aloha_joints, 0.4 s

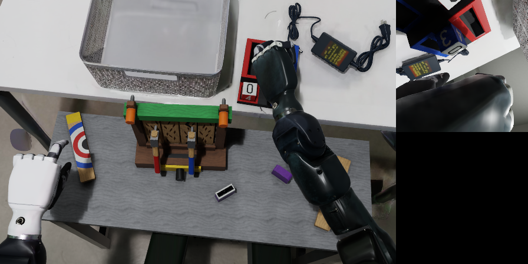R joints -44 -10 29 19 -123 -4 15, 632 -79 107, 79 -20 -58, 47 80 37, 38, tips -29 82 168, -31 141 177, -32 98 117, -51 101 113, -69 103 108. L joints 8 33 -7 -21 57 13 8, 390 323 76, 74 -12 -66, 67 3 74, 40, tips -12 92 170, -14 149 179, 0 104 118, 20 108 119, 38 109 119. Camera 150 50 875, 36 3 -93, 8 -100 0
[0.147, 0.568, -0.125, -0.362, 0.994, 0.235, 0.134, 0.42, -0.012, 0.092, 0.170, -0.014, 0.149, 0.179, 0.000, 0.104, 0.118, 0.020, 0.108, 0.119, 0.038, 0.109, 0.119, -0.772, -0.177, 0.502, 0.334, -2.148, -0.065, 0.264, 0.40, -0.029, 0.082, 0.168, -0.031, 0.141, 0.177, -0.032, 0.098, 0.117, -0.051, 0.101, 0.113, -0.069, 0.103, 0.108]

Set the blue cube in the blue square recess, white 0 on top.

[0.147, 0.568, -0.125, -0.362, 0.994, 0.235, 0.134, 0.48, -0.012, 0.093, 0.169, -0.014, 0.149, 0.179, 0.000, 0.104, 0.118, 0.020, 0.108, 0.119, 0.038, 0.109, 0.119, -0.726, -0.309, 0.658, 0.292, -2.297, -0.052, 0.061, 0.49, -0.029, 0.082, 0.168, -0.031, 0.141, 0.177, -0.032, 0.098, 0.117, -0.051, 0.101, 0.113, -0.069, 0.103, 0.108]
